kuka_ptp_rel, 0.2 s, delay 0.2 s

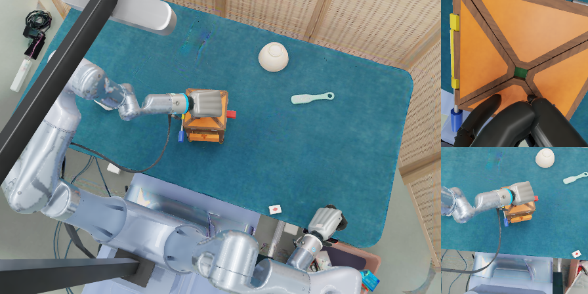R joints 2 -79 -4 -96 -59 83 -76, 217 -504 63, 3 -34 -94, 100 7 1, 101, tips -30 65 141, -39 152 147, -39 76 93, -50 75 74, -64 75 60. L joints -114 -76 28 -101 41 43 20, 399 0 171, -14 5 -99, 47 -87 -11, 28, tips 11 94 121, 34 114 148, 30 72 85, 43 78 70, 57 75 56. Camera 7 -193 1224, 28 10 -95, 34 -94 0

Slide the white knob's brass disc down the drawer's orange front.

R: PTP_REL {A1 0.04, A2 0.08, A3 -0.07, A4 -0.05, A5 -0.17, A6 0.05, A7 -0.04}
R: GRIP(106.0)
L: GRIP(32.3)
